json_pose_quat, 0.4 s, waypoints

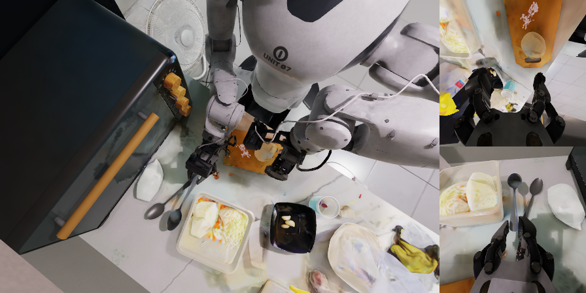R 476 -24 58, 90 15 -41, 13 -99 -7, 19. L 291 150 158, 25 -2 -97, -96 -16 -24, 90. Camera 448 53 771, -15 -10 -98, -56 83 0
{"right": {"position": [0.476, -0.024, 0.058], "rotation": [0.064, -0.840, -0.036, -0.537], "gripper": 0.019}, "left": {"position": [0.291, 0.150, 0.158], "rotation": [0.075, -0.756, 0.643, -0.102], "gripper": 0.090}}

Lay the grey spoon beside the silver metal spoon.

{"right": {"position": [0.479, -0.022, 0.056], "rotation": [0.058, -0.847, -0.026, -0.528], "gripper": 0.000}, "left": {"position": [0.291, 0.150, 0.157], "rotation": [0.076, -0.756, 0.642, -0.100]}}
